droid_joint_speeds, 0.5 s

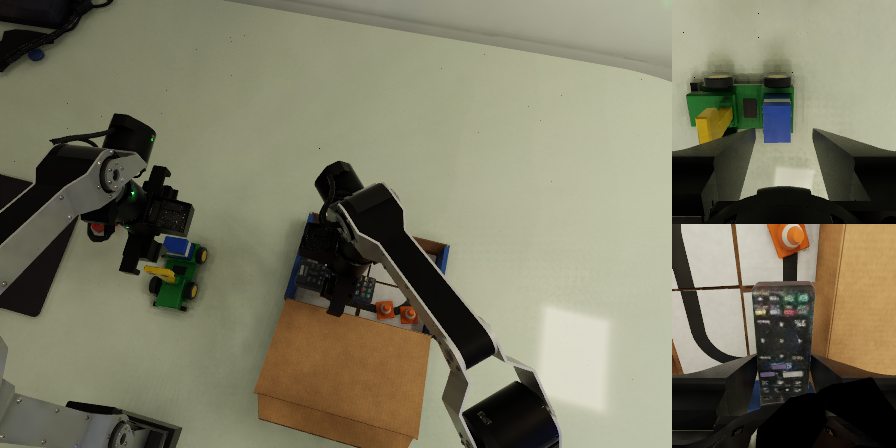R joints 41 135 114 -68 -15 -47, 311 43 73, -18 19 -97, -98 1 18, 43. L joints 7 100 69 -57 0 92, 312 332 100, 3 1 -100, 100 8 3, 47. Camera 155 0 771, 34 9 -94, 24 -97 -1

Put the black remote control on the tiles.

[0.00, 0.07, -0.12, 0.19, 0.00, 0.00, 0.71, 0.00, 0.10, -0.12, 0.21, 0.01, 0.00, 0.47]
